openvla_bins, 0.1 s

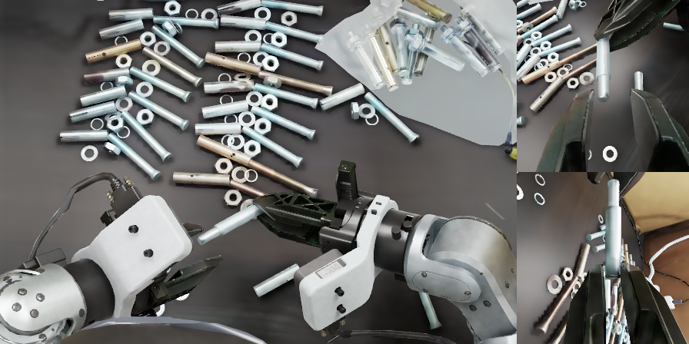R 8 32 693, -88 -20 44, -13 -77 -62, 10. L -47 63 669, 70 -22 68, 52 81 -27, 25. Camera 759, 0 -31 -95

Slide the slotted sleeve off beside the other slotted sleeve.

128 128 128 128 128 128 0 131 126 131 129 128 128 76
